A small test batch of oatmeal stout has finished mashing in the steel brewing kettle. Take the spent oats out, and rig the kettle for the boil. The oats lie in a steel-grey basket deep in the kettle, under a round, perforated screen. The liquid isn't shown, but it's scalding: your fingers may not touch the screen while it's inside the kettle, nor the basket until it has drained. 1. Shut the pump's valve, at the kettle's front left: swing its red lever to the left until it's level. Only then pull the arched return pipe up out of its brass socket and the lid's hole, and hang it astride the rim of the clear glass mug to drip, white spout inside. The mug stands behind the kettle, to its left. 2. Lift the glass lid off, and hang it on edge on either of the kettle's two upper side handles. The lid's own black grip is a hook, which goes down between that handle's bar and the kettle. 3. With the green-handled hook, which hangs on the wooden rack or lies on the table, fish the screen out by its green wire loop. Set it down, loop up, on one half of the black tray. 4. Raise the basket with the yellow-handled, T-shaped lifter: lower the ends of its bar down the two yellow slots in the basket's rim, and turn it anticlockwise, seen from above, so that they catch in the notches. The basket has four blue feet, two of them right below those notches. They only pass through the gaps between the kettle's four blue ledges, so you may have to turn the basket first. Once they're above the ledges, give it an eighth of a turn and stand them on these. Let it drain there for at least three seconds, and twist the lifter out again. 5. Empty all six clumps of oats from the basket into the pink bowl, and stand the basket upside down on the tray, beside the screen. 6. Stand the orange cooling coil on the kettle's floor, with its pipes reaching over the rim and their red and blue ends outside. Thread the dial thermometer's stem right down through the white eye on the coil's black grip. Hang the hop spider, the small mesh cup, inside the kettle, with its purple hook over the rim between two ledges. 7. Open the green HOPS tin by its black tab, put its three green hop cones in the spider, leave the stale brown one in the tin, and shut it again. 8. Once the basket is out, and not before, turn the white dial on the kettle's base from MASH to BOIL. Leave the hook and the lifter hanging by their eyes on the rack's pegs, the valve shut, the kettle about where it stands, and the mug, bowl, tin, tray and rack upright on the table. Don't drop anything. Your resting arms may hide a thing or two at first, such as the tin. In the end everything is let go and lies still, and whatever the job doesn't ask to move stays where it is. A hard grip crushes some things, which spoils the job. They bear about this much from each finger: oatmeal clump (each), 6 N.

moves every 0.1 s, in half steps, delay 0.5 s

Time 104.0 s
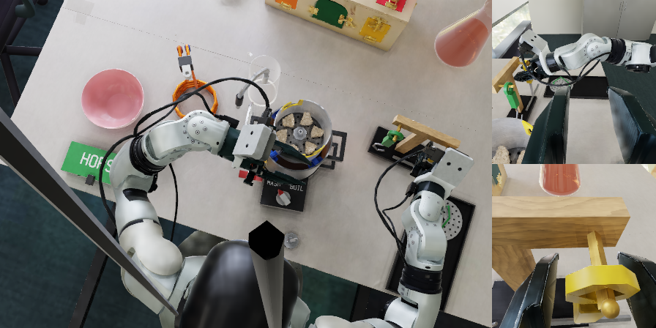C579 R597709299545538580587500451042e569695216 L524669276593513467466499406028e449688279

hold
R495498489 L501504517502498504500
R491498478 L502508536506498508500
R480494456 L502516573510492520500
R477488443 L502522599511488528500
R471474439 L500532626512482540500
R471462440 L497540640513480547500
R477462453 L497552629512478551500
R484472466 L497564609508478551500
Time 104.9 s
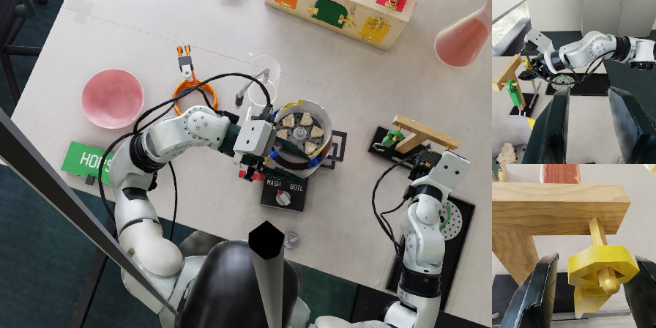C579 R596709297545539580587499451042e569695214 L524670279593517467466500406028e450685280

R492484481 L501564571504486542500
R498494490 L502558547502490532500
R502500495 L501534523502496516500
R504502494 L500512511503498507500
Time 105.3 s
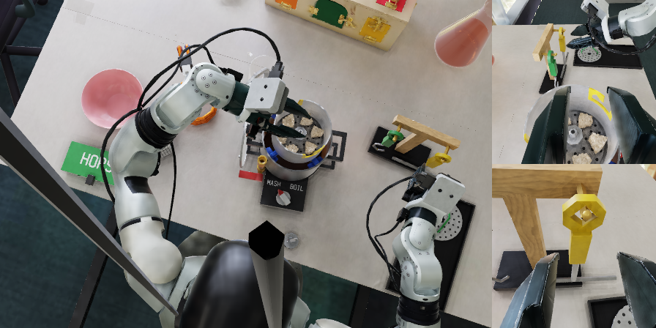C579 R591706286546539580587499451042e569695205 L525673299589539477474502403028e454674284

R505502496 L501496502
R503504497 L502492499
R503504497 L502492499
R503504497 L502492499
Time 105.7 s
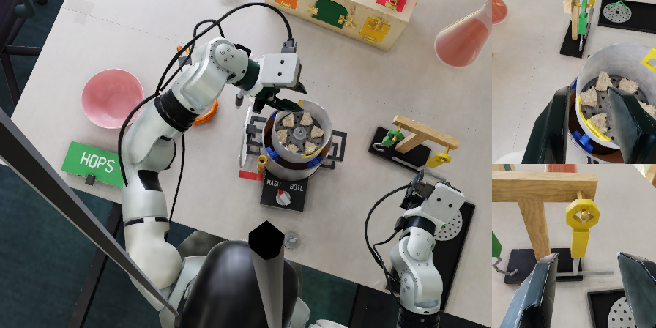C579 R589703284545538581587500451042e568694202 L525684311579559485482499402028e461669286

R503502497 L502494499
L502496499
hold
hold
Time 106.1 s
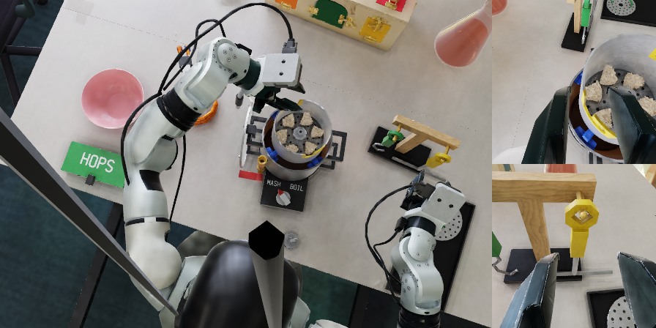C579 R589703283545538581587500451042e569694201 L525685311579560485482499402028e461669286

hold
L511506500
L520514501
L523518499
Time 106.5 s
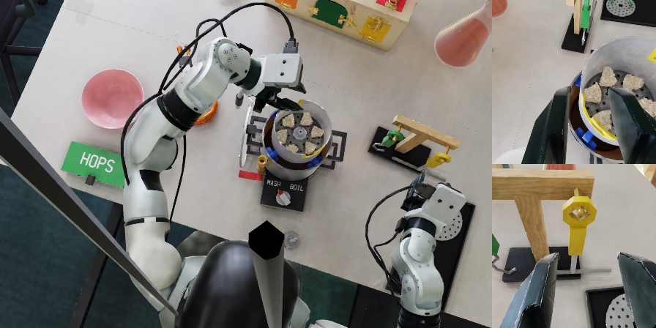C579 R590703283546538580587500451042e569694201 L525684311578560486482500402028e462669286

L520518501
L515516500
L513518499
L513518499
L514518498
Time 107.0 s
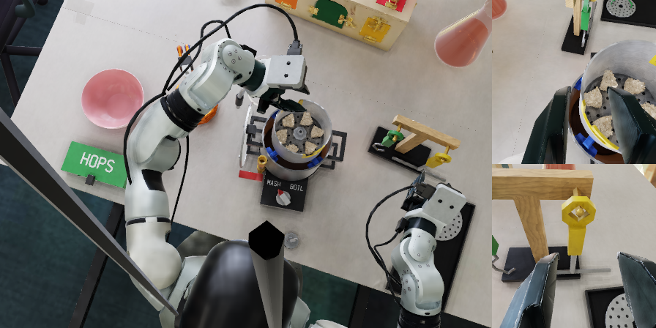C579 R590703283546538580587500451042e569694201 L527685311579560486482500402028e463669286

L514518498
L508514499
L502510499
L500508500500500500471
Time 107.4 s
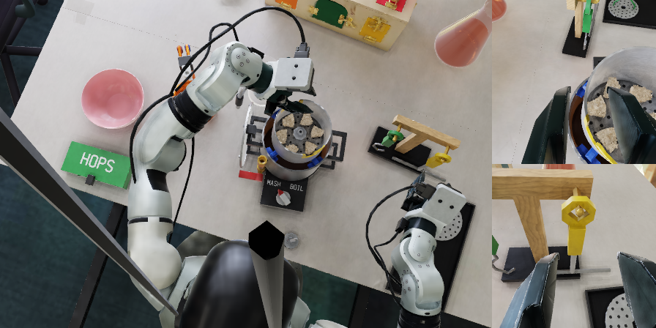C579 R590703283546538580587500451042e569694201 L530686311579560486482501402028e465670286

L500508500498500501471
L500506500498500501484
L501506497498500501494
L503506497500500500494
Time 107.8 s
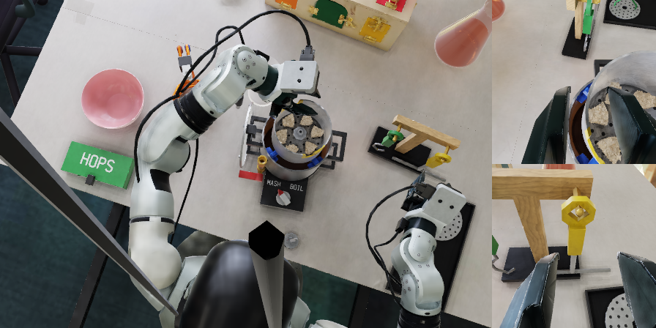C579 R590703283546538580587500451042e569694201 L532688310579560486482501402028e466671286

L503506497500500500494
L504506498
L504506498
L502506499
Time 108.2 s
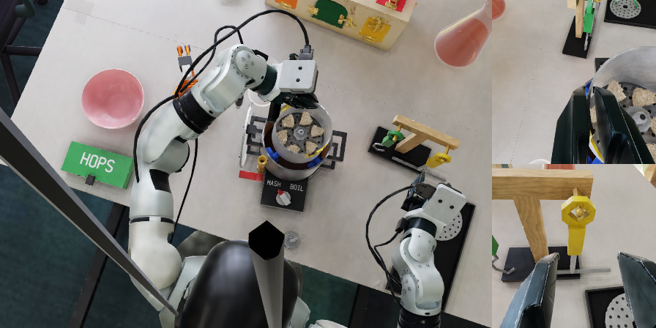C579 R590703283546538580587500451042e569694201 L532688311579560486482501402006e466671286

L502506499
L502506499
L502506499
L502506499
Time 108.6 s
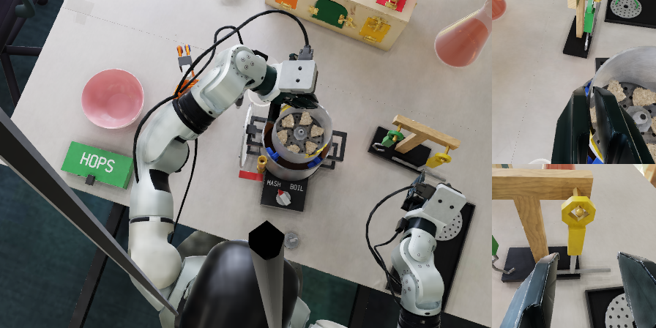C579 R590703283546538580587500451042e569694201 L532688311579560487482501402006e466670286

L502506499
L502506499
L502506499
L502506499
L502506499
L502506499
L502490499
L502474499
L498464501
L496458500499500498495
L480458508501492497495
L461464516500482500495
L439464525503472501495
L429464527503468501495
L414466529503462503495
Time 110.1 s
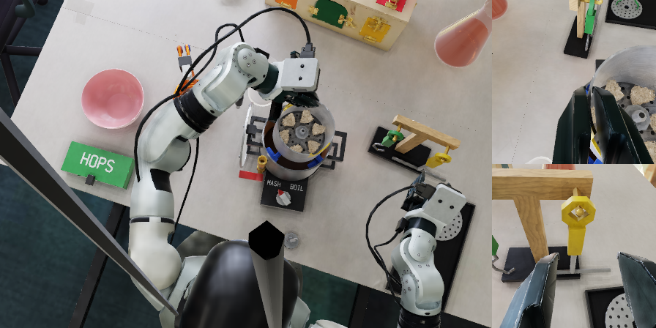C579 R590703283546538580587500451042e569694201 L532686311578561487483501401005e466669286

L410468528503460503495
L405472526503458503495
L404474524504458500495
L399478522506458500495
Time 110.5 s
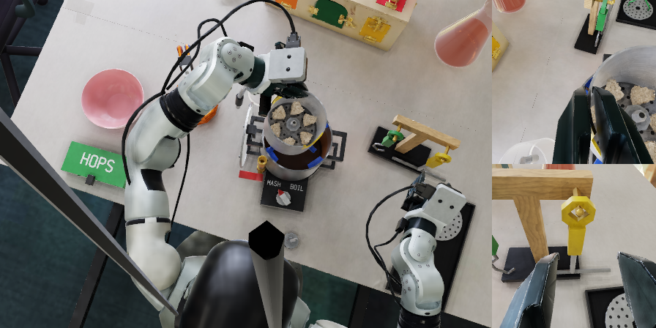C579 R590703283546538580587500451042e569694201 L525681315578563498495502400005e461666286

L396478521508460499495
L391478523509458501495
L386478523511456500495
L382482524512456502495
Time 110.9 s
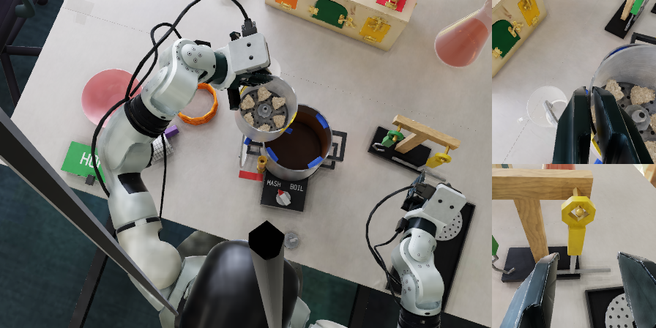C579 R590703283546538580587500451042e569694201 L508678321573565519521505402005e451665284

L382482522512456502495
L379480526514456503495
L372480526514456503495
L370480530516456502495
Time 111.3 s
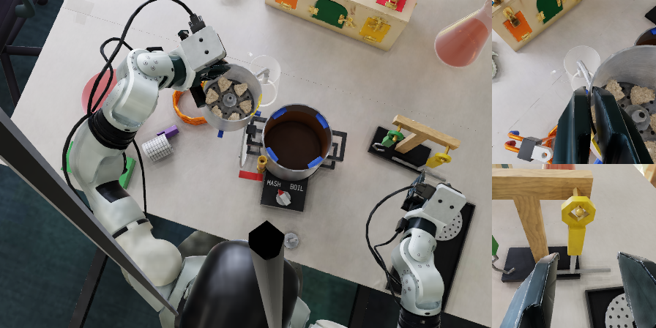C579 R590703283546538580587500451042e569694201 L490677325564566539545509411005e441665279

L370478531518458501495
L370482531520458502495
L368482532522460506495
L368488530524460505495
